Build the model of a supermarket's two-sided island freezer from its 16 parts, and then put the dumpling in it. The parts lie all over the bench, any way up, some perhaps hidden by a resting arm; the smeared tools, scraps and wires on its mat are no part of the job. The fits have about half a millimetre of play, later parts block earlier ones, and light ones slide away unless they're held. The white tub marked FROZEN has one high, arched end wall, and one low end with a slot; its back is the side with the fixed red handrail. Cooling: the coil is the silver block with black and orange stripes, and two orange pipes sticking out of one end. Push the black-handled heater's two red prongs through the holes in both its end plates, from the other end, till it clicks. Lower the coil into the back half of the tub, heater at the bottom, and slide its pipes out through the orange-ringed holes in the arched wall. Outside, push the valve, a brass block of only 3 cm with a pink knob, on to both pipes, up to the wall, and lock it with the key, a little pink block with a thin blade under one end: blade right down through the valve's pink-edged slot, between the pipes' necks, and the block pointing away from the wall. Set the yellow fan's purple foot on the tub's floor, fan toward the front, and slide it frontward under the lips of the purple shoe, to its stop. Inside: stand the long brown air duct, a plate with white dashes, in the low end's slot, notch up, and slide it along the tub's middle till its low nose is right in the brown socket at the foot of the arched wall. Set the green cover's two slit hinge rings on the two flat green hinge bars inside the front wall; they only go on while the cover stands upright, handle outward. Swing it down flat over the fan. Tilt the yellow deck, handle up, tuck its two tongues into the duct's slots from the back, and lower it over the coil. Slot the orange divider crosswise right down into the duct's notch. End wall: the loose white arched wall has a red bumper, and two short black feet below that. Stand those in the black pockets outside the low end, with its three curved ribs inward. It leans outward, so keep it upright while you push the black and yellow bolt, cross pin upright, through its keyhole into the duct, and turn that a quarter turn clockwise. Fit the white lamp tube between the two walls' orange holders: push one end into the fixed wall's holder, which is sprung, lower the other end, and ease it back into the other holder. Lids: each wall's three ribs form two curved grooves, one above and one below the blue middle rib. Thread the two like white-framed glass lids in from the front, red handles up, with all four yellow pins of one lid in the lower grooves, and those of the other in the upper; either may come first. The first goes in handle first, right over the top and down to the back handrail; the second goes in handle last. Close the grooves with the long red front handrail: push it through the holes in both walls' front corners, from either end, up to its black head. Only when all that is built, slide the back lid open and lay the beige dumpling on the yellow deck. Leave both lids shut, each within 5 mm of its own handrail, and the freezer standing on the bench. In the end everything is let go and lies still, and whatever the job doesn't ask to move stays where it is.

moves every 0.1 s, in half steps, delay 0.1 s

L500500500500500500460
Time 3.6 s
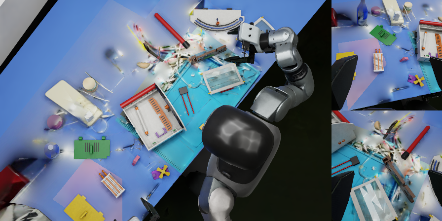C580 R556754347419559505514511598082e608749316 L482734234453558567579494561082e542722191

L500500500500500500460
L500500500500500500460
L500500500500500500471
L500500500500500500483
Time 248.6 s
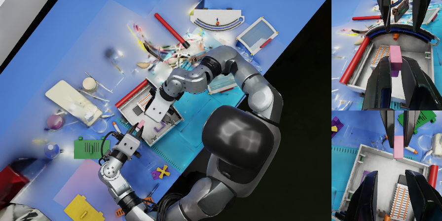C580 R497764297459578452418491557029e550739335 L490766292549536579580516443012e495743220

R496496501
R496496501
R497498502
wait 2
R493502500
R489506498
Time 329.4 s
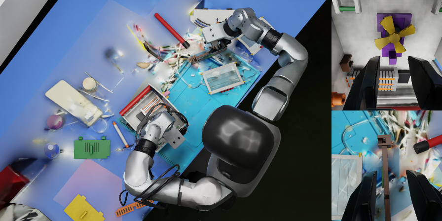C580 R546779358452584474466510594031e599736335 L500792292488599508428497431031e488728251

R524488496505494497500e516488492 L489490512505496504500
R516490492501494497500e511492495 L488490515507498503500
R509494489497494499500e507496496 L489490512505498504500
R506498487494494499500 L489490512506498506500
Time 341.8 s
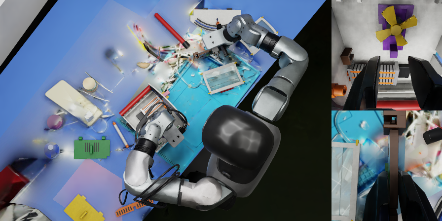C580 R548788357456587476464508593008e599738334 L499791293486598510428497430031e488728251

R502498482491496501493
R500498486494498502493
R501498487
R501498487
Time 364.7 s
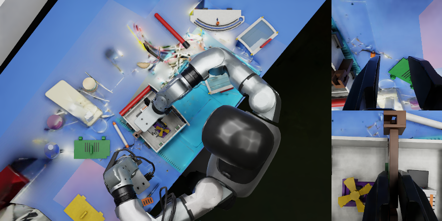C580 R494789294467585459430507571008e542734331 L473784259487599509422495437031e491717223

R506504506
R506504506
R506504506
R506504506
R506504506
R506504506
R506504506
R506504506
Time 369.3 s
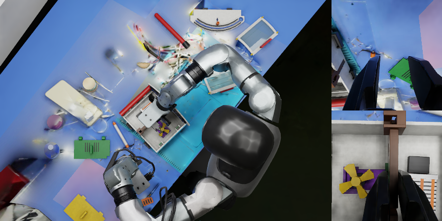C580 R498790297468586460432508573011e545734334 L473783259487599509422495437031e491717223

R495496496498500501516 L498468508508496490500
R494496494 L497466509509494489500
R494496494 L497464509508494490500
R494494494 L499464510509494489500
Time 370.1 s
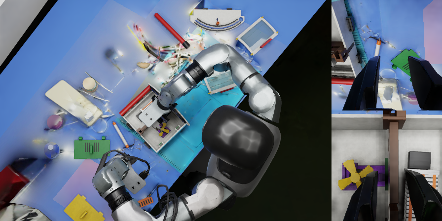C580 R498789298468586460433509573029e546734334 L472775261498599517427510432031e491714224

R503468505 L494472513520486479500
R504466507 L494472513522486476500
R502470503 L495478511518488481500
R497464499494500506500 L496486505512490485500
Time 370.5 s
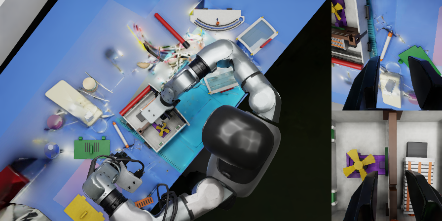C580 R501786300470587462433510574029e548731337 L472770264509595528435528429031e490714225

R496460501491504504500 L501490504511492488500
R496458505489506502500 L499490503509492489500
R498458504488506503500 L499490506509492489500e501488504
R498458504488506503500 L498490504509492489500e502488506
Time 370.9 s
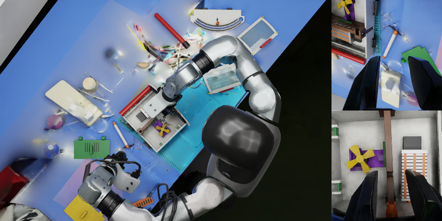C580 R503782303470587460437513576029e550729339 L472769265515592535442537428031e490715225

R498458504487506502500 L497496502508492490500
R498462504488506501500 L497500502508492490505
R496460508489508502500 L496496505509492492505
R497462509489508502500 L496496505509492492500
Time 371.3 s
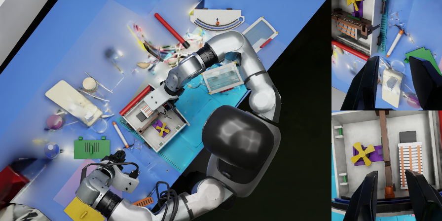C580 R505778306469585458442518579029e553727341 L472768265519590540447544427034e490714226

R498460511489506502500 L498494504509492492500
R495460511489506502500 L498492504509494492500
R495460511489506502500 L499492506511494491500e500490507
R494466509491506504500 L499494503509494492500e500488507
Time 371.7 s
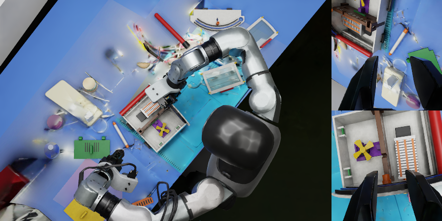C580 R506774309469584456446523581029e556724342 L472768266521587545452550427036e490714226

R493466512491506504500 L497500499504492492500
R493464514491506504500 L496502501506492491500
R494464516489506502500 L494496506509492492500
R494464516491506504500 L495496503507492493500
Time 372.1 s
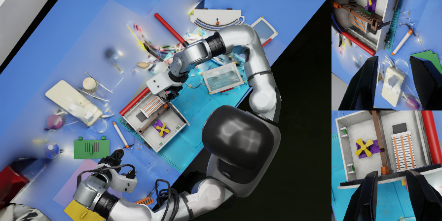C580 R508769313469583453451528582029e559722343 L472767266525583550459556428036e490713227

R494464516491506504500 L497494502507492493500
R493462519491508504500 L499494503509492492500
R492464517491508504500 L499496503508492490500
R494464516489508502500 L498496504509492492500e498494508
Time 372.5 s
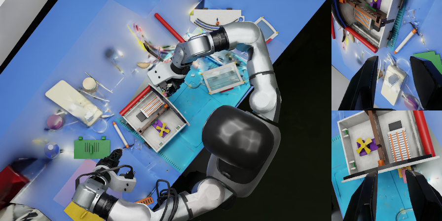C580 R509766317468581451456533584029e562719344 L472766267526579555465561429036e489714228

R494462516491506504500 L498494504509492492500e498492508
R495462518491506504500 L495496503509492492500
R493464519492508503500 L498500504509492492500
R493464522492508503500 L494498502507490493500
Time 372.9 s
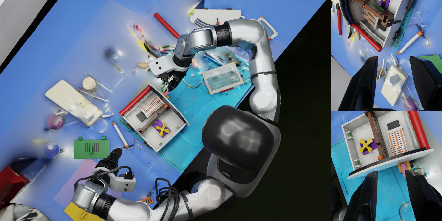C580 R510761320468579448461539584029e564717344 L472766268528575560472566431036e489713229

R496464522492508503500 L495496503507492493500
R496468522495506503500 L493494504508492494500
R493478514498504504500 L493496504514486486500
R490484507 L492494506522478478500
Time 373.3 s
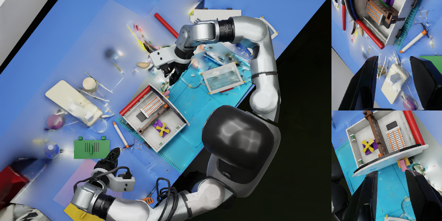C580 R511757323467577446466544583029e565715344 L471765269528570565478571433036e489715229

R488488503500500507500 L490492507525472476505
R488488501502500506500 L488488511528470477505
R487488502503500508500 L488486515531470474500e498516501
R487488502502500506500 L487488513531470474500e498516501
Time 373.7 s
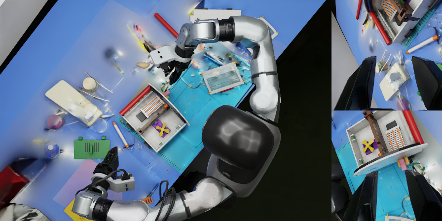C580 R512757324467577446467544584029e565715344 L471765270527556578499581442040e488719229

R487486499500498507500 L488494511529470476500
R487488499500498507500 L485498510531468477500
R487488499500498507500 L482494512530468480500
R487488499501498509500 L479492509531468482500
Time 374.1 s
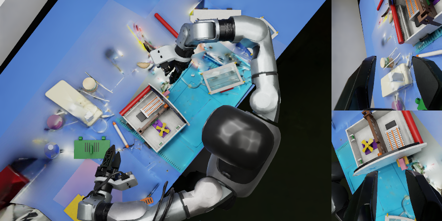C580 R512757324467578446468544584029e565715344 L471765273521540589520588456040e488722228

R487488499501498509500 L478490507528468481500
R487488499500498507500 L479492504528466481500
R487490499502498506500 L478492503527466479505
R487490499502498506500 L478496500526466478505
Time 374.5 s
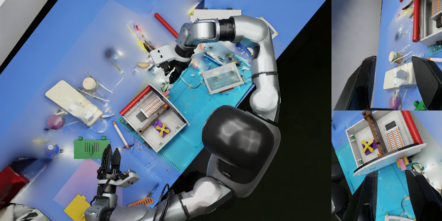C580 R511757324466577446467544584029e565714344 L469764275506520598541589479041e489727225

R487490499502498506500 L479498502526466478500
R487490499502498506500 L479498502526466478500
R487490499502498506500 L478500500526464478500
R487490499500498507500 L477502498524464479500
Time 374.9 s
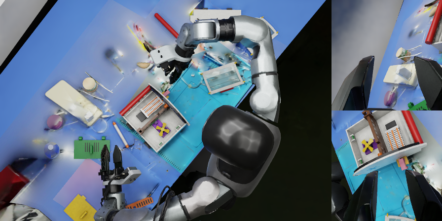C580 R512757324467577446468544584029e565714344 L467764277489505599555583502045e490729224

R487488499501498509500 L480506499523464477500
R486488500501498509500 L480506499523464477500
R487490499502498506500 L483510499522464476505
R487490499502498506500 L482510498522464476505
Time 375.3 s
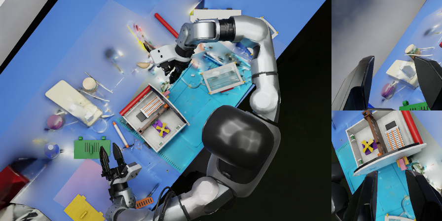C580 R511757324466577446467544584029e565714344 L464764278469493595564572526046e490731223

R487490499502498506500 L482512498522466476500
R487490499502498506500 L483512497521466474500
R487490499502498506500 L482512498521464474500e505518497
R487490499500498507500 L483512497519464475500e505518497
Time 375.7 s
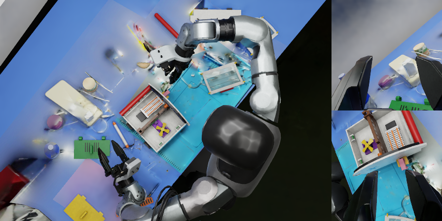C580 R512757324466577446467544584029e565714344 L462765279452488587567559545049e491734224

R487488499501498509500 L483512499519464475500
R486488497501498509500 L484510501519466475500
R487490499502498506500 L485518496517464472500
R486490500502498506500 L487520494514466471500
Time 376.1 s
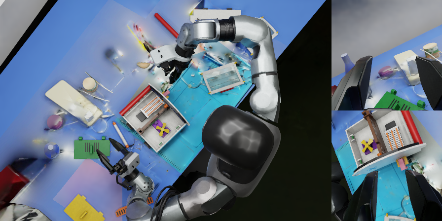C580 R512757324466577446467544584029e565714344 L459767280434487574564541565049e491737224

R487490499502498506500 L487520494514466471500
R487490499500498507500 L487522494513466469500
R487488499500498507500 L487524494513466469500
R487488499500498507500 L487526494512466468500e505516504
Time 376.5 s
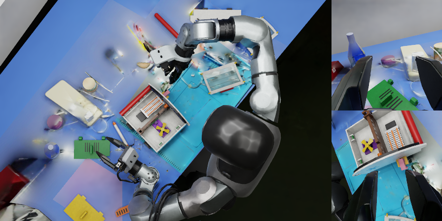C580 R511757324467577446467544584029e565714344 L456770280417495556554521582049e491740227

R488490501502500506500 L489526495511466466500e506516501
R488490501502500506500 L489524498511468466500
R487490499502500506500 L489524502509470467500
R487490499501498509500 L490530499508470466500
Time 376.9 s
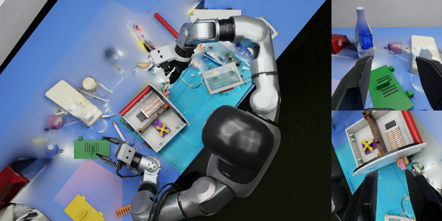C580 R512757324467578447468544584029e565714344 L453775279408509538539505592049e491742228

R487488499501498509500 L489530498508470466500
R486488497500498507500 L490532499508472466500
R487488499500498507500 L494522499504482478500
R487488499500498507500 L496518501502486482500
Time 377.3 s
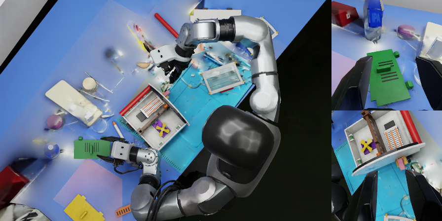C580 R511757325466578447468543584029e565715344 L451780278406526523523496597049e491743231

R486488497500498507500 L493518500503488483500
R487488499500498507500 L492522503504488481500
R487488499500498507500 L494518502503488483500
R486488497500498507500 L494518499501492487500
